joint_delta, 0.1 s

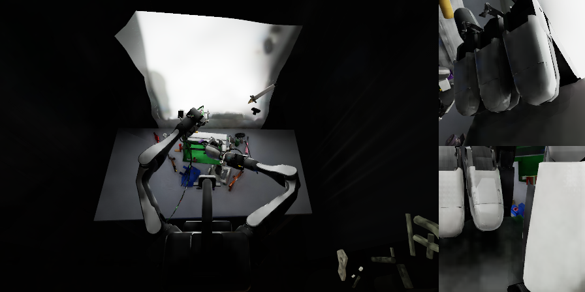R joints -33 -72 71 -46 21 -113, 538 -41 143, 70 -5 -71, -7 -100 -1, 22, tips 40 97 68, 43 49 73, 26 76 4, 40 74 -8, 53 73 -26. L joints -9 -101 104 21 61 79, 559 101 235, -40 17 -90, 81 -40 -44, 88, tips 31 -132 73, 32 -18 78, 20 -73 12, 33 -72 -2, 47 -71 -16. Camera -172 -18 1301, 51 -3 -86, -1 -100 2

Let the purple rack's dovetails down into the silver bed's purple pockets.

R499500501509504489516t500503501i500499500m500500500 L500500500500500500506t500501500i500500500
